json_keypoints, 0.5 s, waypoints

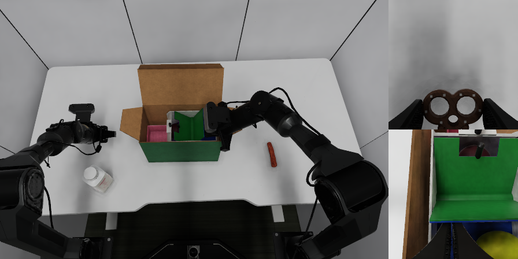R 320 -46 168, 3 61 -80, 100 -1 4, 0. L 368 323 60, 38 0 -93, 0 -100 0, 52. Camera 1 -1 880, 42 -1 -91, -1 -100 0
{"right": {"points": [316.5, -118.5, 263.3, 310.4, -45.8, 167.5, 330.4, -45.9, 168.2]}, "left": {"points": [322.9, 323.4, 170.8, 368.2, 286.9, 59.8, 368.3, 359.1, 59.5]}}

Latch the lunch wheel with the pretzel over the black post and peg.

{"right": {"points": [316.3, -118.9, 262.8, 310.7, -46.2, 166.9, 330.7, -46.4, 167.7]}, "left": {"points": [306.9, 304.1, 268.2, 357.9, 272.1, 159.9, 358.0, 334.3, 159.4]}}
